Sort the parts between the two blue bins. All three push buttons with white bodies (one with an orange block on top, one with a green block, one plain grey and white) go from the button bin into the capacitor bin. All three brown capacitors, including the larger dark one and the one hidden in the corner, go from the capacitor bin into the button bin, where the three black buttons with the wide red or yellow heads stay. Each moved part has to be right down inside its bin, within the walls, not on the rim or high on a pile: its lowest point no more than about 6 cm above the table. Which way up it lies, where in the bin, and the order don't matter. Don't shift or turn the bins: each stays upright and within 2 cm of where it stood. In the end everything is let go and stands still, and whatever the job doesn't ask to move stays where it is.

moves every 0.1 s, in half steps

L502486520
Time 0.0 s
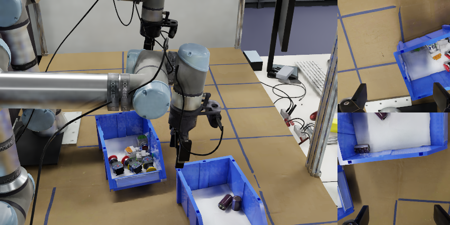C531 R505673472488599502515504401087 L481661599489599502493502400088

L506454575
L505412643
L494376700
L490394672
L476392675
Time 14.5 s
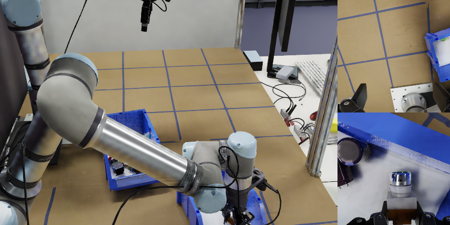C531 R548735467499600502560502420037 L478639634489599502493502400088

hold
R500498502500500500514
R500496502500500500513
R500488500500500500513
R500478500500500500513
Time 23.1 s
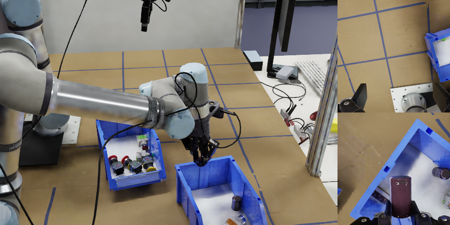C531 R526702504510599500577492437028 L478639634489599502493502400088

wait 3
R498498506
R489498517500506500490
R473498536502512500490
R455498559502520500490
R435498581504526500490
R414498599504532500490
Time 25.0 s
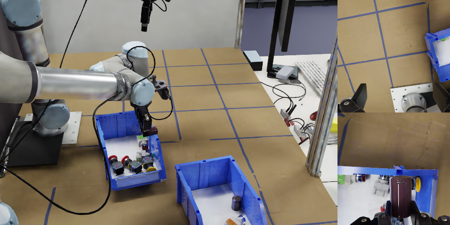C531 R478702546507600502532499405028 L478639634489599502493502400088

R375498562502538502490
R398498548502530502490
R425498532502522502490
R452498520502514500490
R471498512500508500490
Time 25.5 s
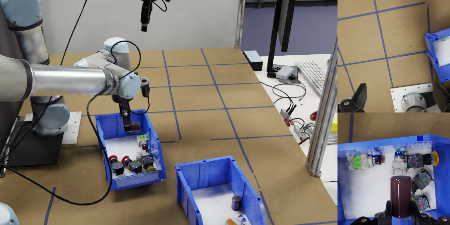C531 R464701553506600501517500402028 L478639634489599502493502400088

R486500505
R494500504
R498500500
hold
hold
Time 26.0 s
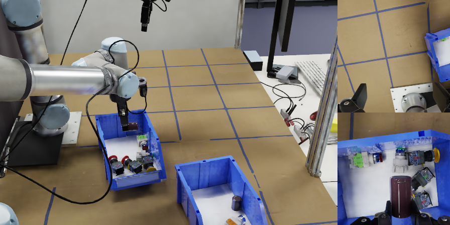C531 R462701554507600501516500401028 L478639634489599502493502400088

hold
R495520508
R484570525
R464634543
R444690554
R430712553
R433688541
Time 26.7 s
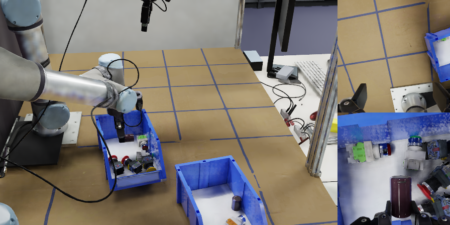C531 R458718559507600501516500401028 L478639634489599502493502400088

R450634526
R467584513
R483544507
R492522503
R496512502
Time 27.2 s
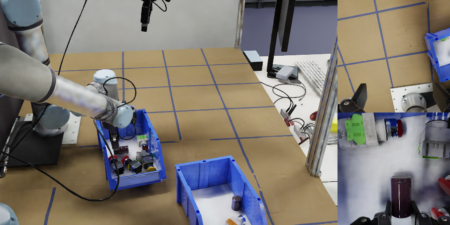C531 R452734562507600501516500401028 L478639634489599502493502400088

R498506500
hold
hold
hold
R500498500500500500520
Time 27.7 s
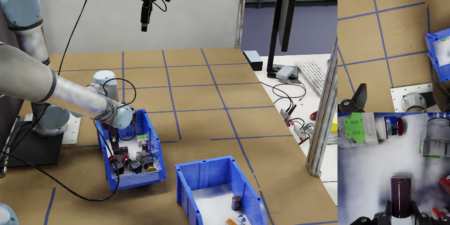C531 R451735562507600501516500401028 L478639634489599502493502400088

R500498500500500500520
R500488500500500500520
R500478500500500500520
R500456498500500500514
R504436500
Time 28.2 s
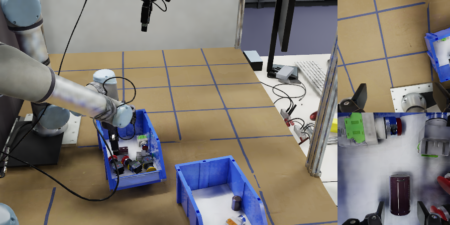C531 R451733562506600501516500401048 L478639634489599502493502400088

R535414487500508496500
R566396475500514494500
R599386462499520492500
R620380453499524490500
R599406462499520492500
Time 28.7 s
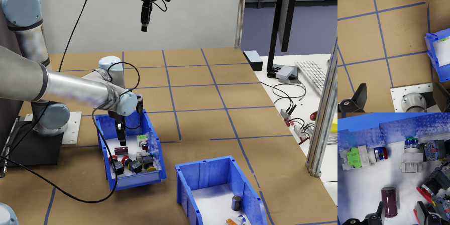C531 R461719558509600500509499400047 L478639634489599502493502400088

R577430470498514494500
R552452480498510496500
R533470489500506496500
R519480493
R512488497
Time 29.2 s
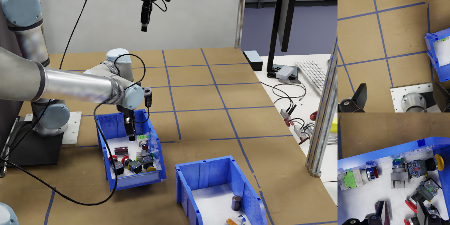C531 R469712555511599499504498400047 L478639634489599502493502400088

R506492498
R504494500
R504494500
R502496500
R502496500
